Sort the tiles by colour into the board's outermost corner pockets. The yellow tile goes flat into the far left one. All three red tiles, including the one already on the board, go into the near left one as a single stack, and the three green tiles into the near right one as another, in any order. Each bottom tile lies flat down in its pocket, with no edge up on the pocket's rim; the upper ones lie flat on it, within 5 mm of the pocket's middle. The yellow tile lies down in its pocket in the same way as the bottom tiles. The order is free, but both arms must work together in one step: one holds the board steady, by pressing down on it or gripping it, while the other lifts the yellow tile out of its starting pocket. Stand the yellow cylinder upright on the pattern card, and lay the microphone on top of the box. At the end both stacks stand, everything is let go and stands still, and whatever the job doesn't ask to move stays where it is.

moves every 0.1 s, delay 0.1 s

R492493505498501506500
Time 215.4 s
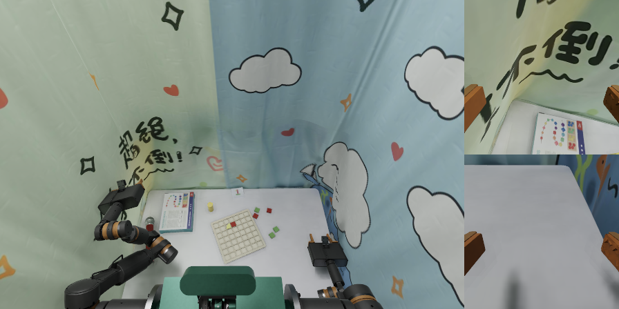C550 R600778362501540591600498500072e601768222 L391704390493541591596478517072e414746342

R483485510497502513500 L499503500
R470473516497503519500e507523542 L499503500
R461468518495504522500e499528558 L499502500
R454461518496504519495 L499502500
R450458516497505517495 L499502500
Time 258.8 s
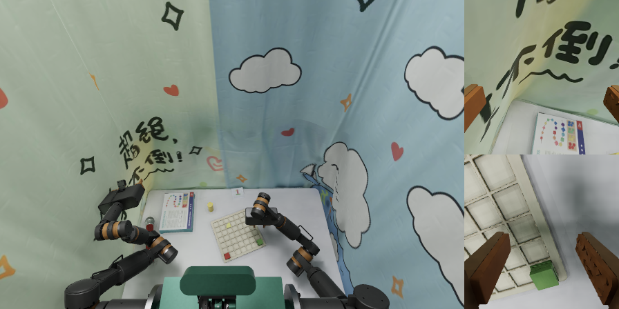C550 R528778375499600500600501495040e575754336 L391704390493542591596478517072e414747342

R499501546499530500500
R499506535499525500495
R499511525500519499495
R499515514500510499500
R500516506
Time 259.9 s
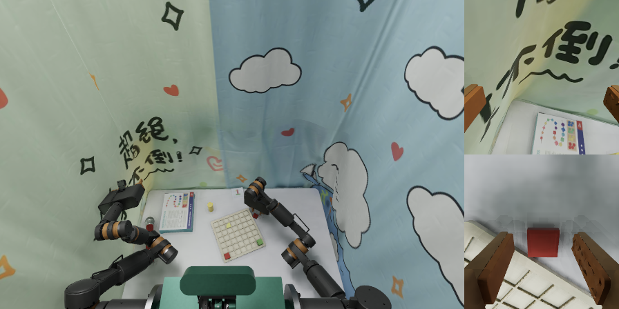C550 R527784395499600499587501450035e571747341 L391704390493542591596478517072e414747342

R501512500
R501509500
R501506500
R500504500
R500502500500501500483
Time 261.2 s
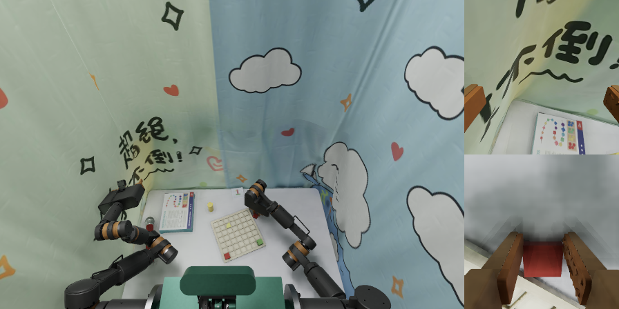C550 R527789395499600499586501449024e572749340 L391704390493542591596478517072e414747342

R500485500
R499490500
R500497500
hold
hold
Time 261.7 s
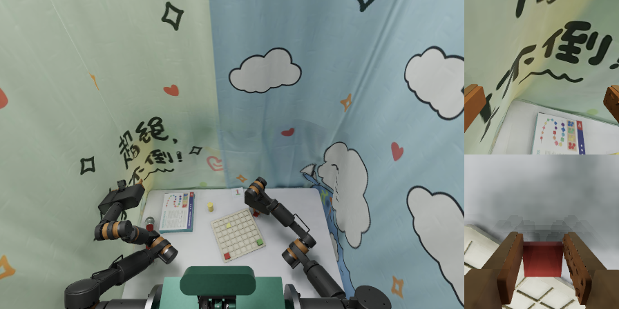C550 R527784395499600500586501449024e571747341 L391704390493542591596478517072e414747342

hold
R495494494500496500500
R490488488500493500500
R482483479500488500500
R477480471500483500500
R470486463501480500500
R466493458501479500500
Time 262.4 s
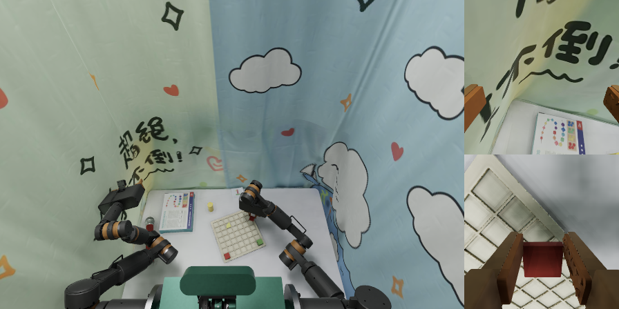C550 R519777385499600499595501468024e567747339 L391704390493542591596478517072e414747342

R464498455500479500500
R465500456500479500500
R465501456500479500500
R465500455500479500500
R466501457500479500500
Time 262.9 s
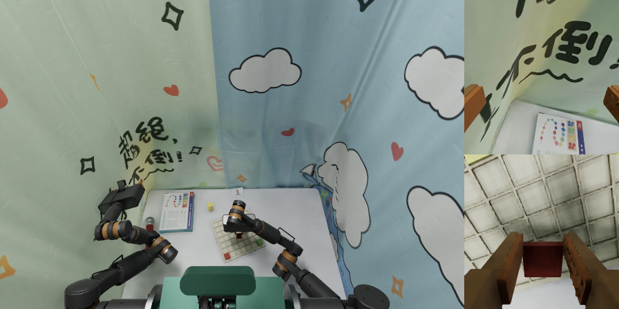C550 R501776361499600499600501507024e557750331 L391704390493542591596478517072e414747342

R467502459500480500500
R475509468500484500500
R482515477500487500500
R491517488500493500500
R497517495
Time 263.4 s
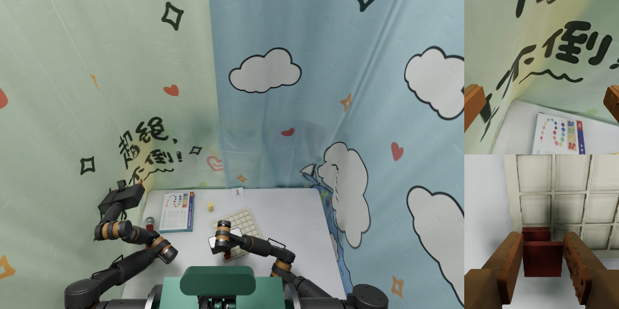C550 R488780344499600500593501536024e550752325 L391704390493542591596478517072e414747342

R500510498
R500503499
hold
hold
R501503500
R501505500
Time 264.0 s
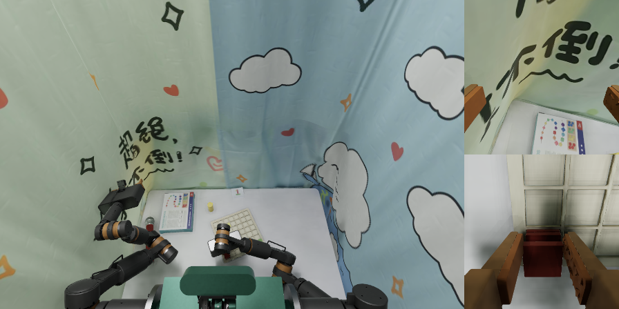C550 R487784343499600499593501537024e550754323 L391704390493542591596478517072e414747342

R501505500
R500503500
R500502500500499500517
R500501500500499500517
R500500500500500500510
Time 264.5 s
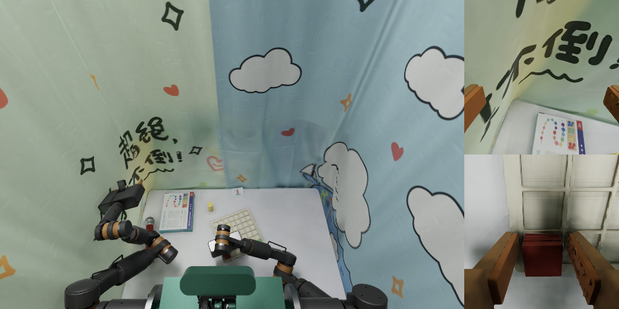C550 R487785343499600500593501538034e551754323 L391704390493542591596478517072e414747342

hold
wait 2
R500497500
R500493500
R500489500
R500486500
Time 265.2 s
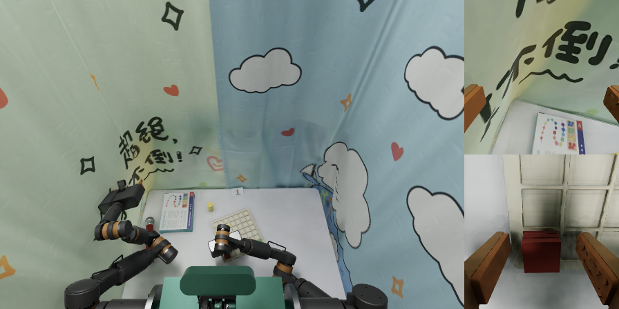C550 R488784343500600500593500538040e551754323 L391704390493542591596478517072e414747342

R500491500
R499497500
hold
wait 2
R504496503498506500500
R508492505497511501500
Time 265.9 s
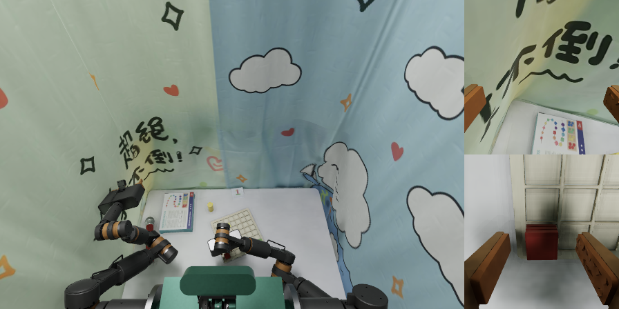C550 R488781343500600499593501536040e550753324 L391704390493542591596478517072e414747342

R514490509494518503500
R519490513492523504500
R523493517491526504500
R525496518491528504500
R527499519490530504500
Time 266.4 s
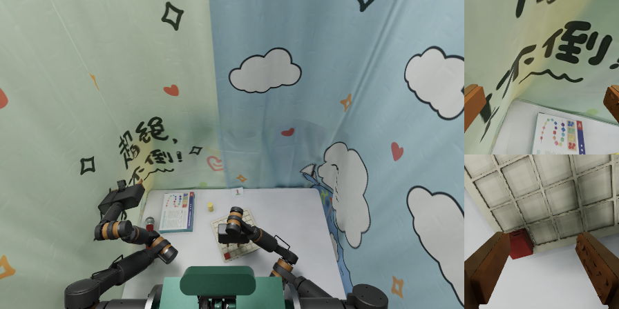C550 R497776350492599487600508496040e553755325 L391704390493542591596478517072e414747342

R528500520490530505500
R528500520491530505500
R528500520490529504500
R528500520490529504500
R528500520491530505500
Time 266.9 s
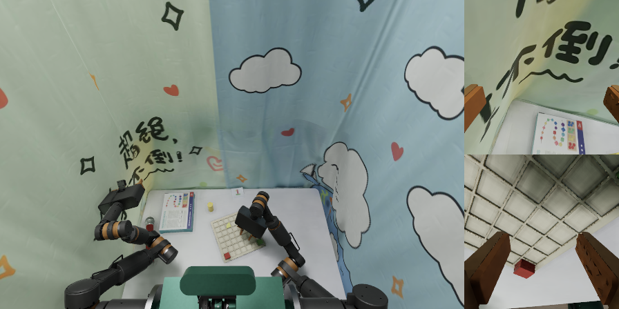C550 R512776361474594479581509442040e560759325 L391704390493542591596478517072e414747342

R527503519491529505500
R526506518491528504500
R519508514492523503500
R514510510494518503500
R508514505497510502500e511508494
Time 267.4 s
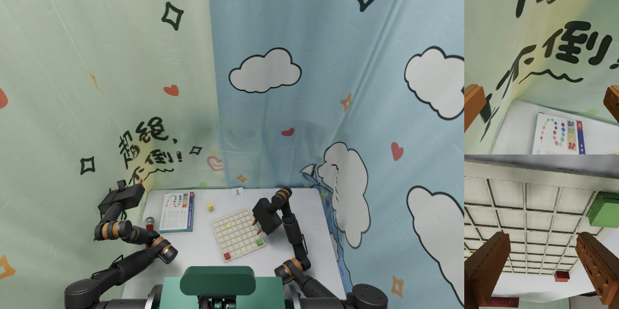C550 R524778370457589482543502410040e566763324 L391704390493542591596478517072e414747342

R504516502499503501500
R503510501
R501503500
hold
hold
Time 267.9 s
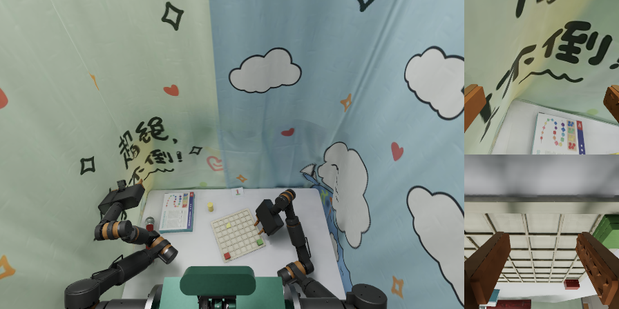C550 R526783371455587483537501407040e569766322 L391704390493542591596478517072e414747342

L500510497495499501500
L501520494490499503500
L503532491483498505500
L503541489478497507500
L503549487475497508493
L503554485473497508493
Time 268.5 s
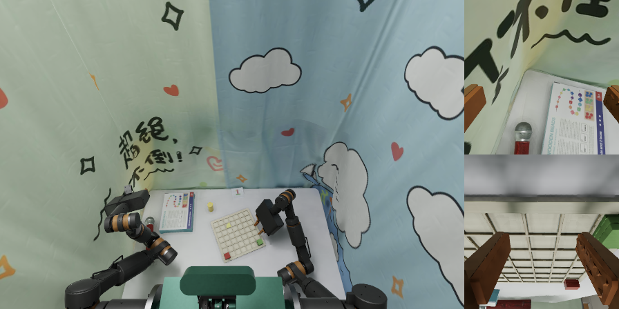C550 R526783371455587483537501407040e569766322 L392720385486565575597492525070e414749340

L503555484472497508494e509516483
L503555484471497509500e512517481
L505556483471497508500
L504555483472496508500
L503553484473496508495
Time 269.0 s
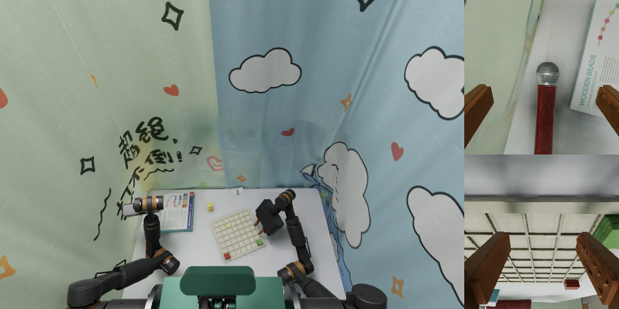C550 R526783371455587483537501407040e569766322 L394749377470590532594522527063e416757332

L503551484473497508495
L504538483478498506500e514507485
L505525483483498505500e517503488
L504520489490499502500
L501518496
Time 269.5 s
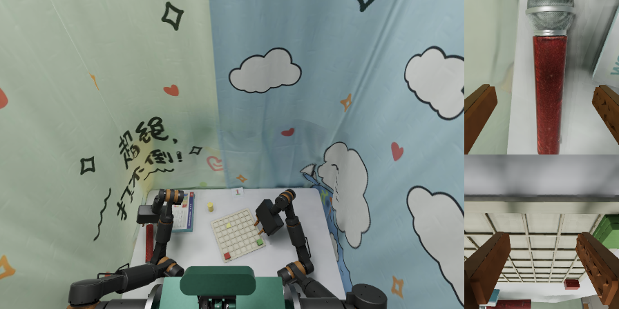C550 R526783371455587483537501407040e569766322 L396769369459591494589541519058e421762324

L501510498
L501503499e505501496
hold
hold
hold
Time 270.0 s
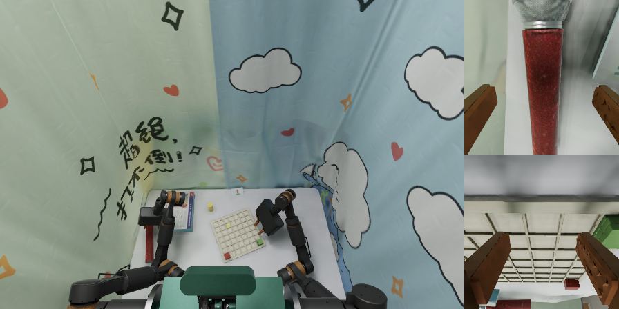C550 R526783371455587483537501407040e569766322 L396772368459591492589542518058e422763321

hold
L498506493500499501500
L497511486
L497513487500499500500
L496513490e506507485
L495512494e507505487
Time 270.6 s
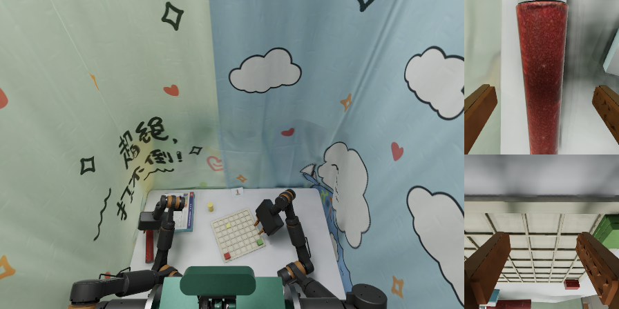C550 R526783371455587483537501407040e569766322 L395777364459591492589542519058e422766317

L497512496
L495512498
L495512498
L495511498
L495511499
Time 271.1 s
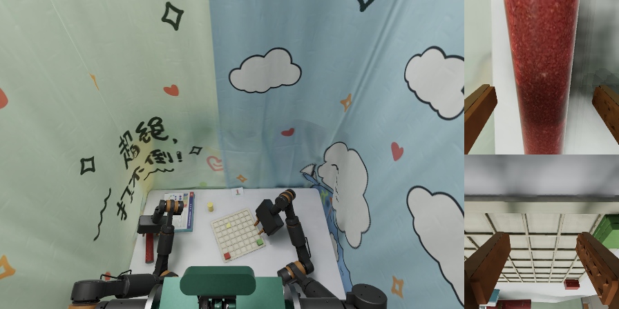C550 R526783371455587483537501407040e569766322 L393783363459591492589542519058e423769312

L497506499500499500467
L499502499500499500467
L500500500500500500476
L500500500500500500487
L500500500500500500491
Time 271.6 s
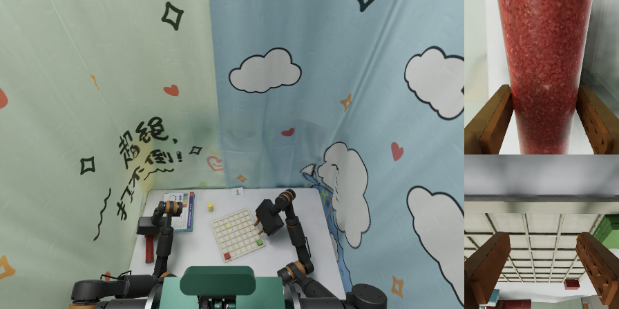C550 R526783371455587483537501407040e569766322 L392785362459591491589542520035e423770311

L500500500500500500491
L500500500500500500491
L500493500
L500487500
L500481501e506492510
L500478501e507490512
L501480501
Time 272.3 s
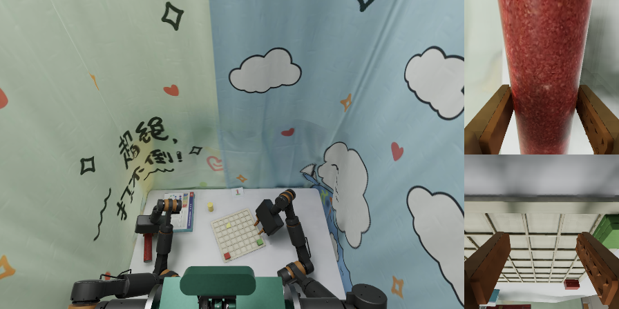C550 R526783371455587483537501407040e569766322 L391779362458590491588543519035e423768314

L500484501
L500491501
L500497501
hold
hold
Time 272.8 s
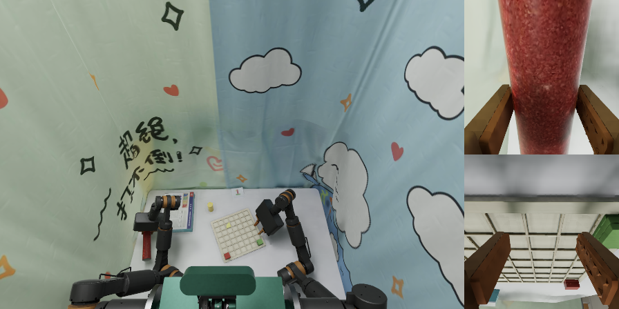C550 R526783371455587483537501407040e569766322 L391774362459591491589542520035e424765318

L508500509500502500490
L515500518500504500490
L526499530500506500490
L533498539500508500490
L538497544500510500490
L539496545500510500490
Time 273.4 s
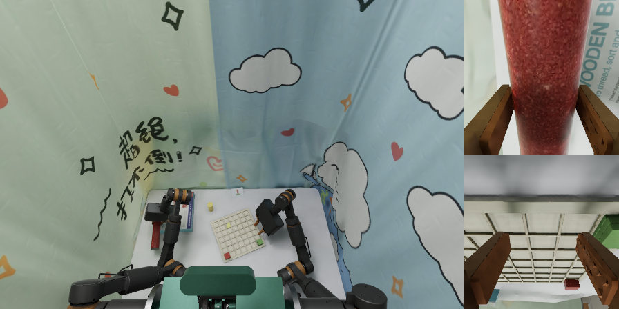C550 R526783371455587483537501407040e569766322 L403774376458591496590543510035e430759322

L539497544500509499490
L536497541501508499490
L526500531500507500490
L517503521500505500490
L509508511
